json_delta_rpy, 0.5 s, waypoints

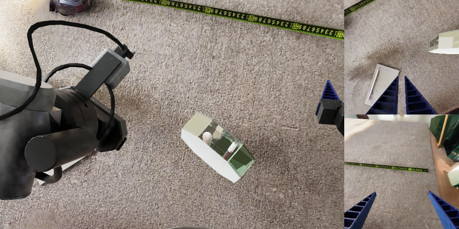R 440 -215 207, 81 13 -58, 17 -99 1, 103. L 305 171 168, 40 -17 -90, -38 -92 0, 14. Camera 143 27 860, 26 7 -96, 24 -97 0

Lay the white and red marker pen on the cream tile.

{"left": {"position": {"x": 3.9, "y": -204.2, "z": 10.9}, "rotation": {"roll": -4.1, "pitch": -8.9, "yaw": -4.1}}}
